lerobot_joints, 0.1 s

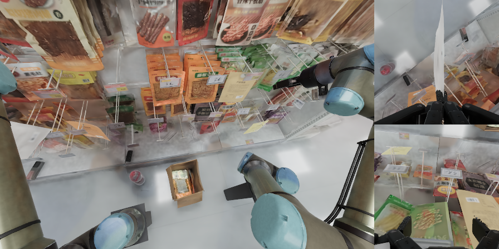R joints 45 -128 111 -96 -70 -42, 374 -420 854, 50 0 -87, -3 100 -2, 87. L joints 107 -99 88 -91 -87 60, 404 651 849, 18 12 -98, 64 74 21, 1. Camera 24 160 1314, 45 -20 -87, -25 -96 9
{"right_j1.pos": 45.3, "right_j2.pos": -127.9, "right_j3.pos": 110.8, "right_j4.pos": -95.8, "right_j5.pos": -69.6, "right_j6.pos": -41.6, "right_grip.pos": 100, "left_j1.pos": 107.5, "left_j2.pos": -99.0, "left_j3.pos": 88.0, "left_j4.pos": -90.9, "left_j5.pos": -87.2, "left_j6.pos": 60.0, "left_grip.pos": 1}

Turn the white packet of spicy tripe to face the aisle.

{"right_j1.pos": 45.3, "right_j2.pos": -127.9, "right_j3.pos": 110.8, "right_j4.pos": -95.8, "right_j5.pos": -69.6, "right_j6.pos": -41.6, "right_grip.pos": 100, "left_j1.pos": 109.7, "left_j2.pos": -96.7, "left_j3.pos": 84.7, "left_j4.pos": -87.4, "left_j5.pos": -88.4, "left_j6.pos": 51.4, "left_grip.pos": 0}
